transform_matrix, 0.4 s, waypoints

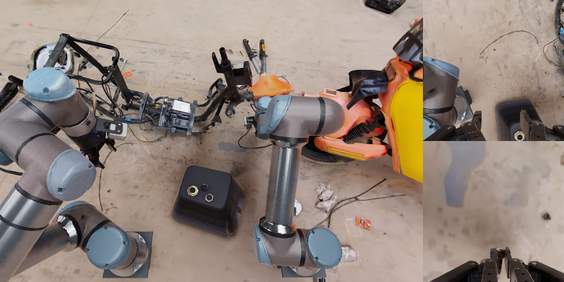R 652 -261 49, 9 -7 -99, 99 6 9, 14. L 233 337 561, 0 0 -100, 92 -40 0, 57. Camera -91 31 1201, 51 -2 -86, 0 -100 2
right matrix: -0.058 0.994 0.090 0.652 0.995 0.064 -0.070 -0.261 -0.075 0.086 -0.993 0.049; gripper: 0.014
left matrix: 0.399 0.917 -0.002 0.233 0.917 -0.399 -0.004 0.337 -0.005 0.000 -1.000 0.561; gripper: 0.057

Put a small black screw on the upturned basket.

right matrix: -0.059 0.994 0.090 0.651 0.995 0.065 -0.070 -0.260 -0.075 0.086 -0.993 0.052; gripper: 0.000
left matrix: 0.399 0.917 -0.002 0.229 0.917 -0.399 -0.002 0.391 -0.002 -0.001 -1.000 0.612; gripper: 0.058
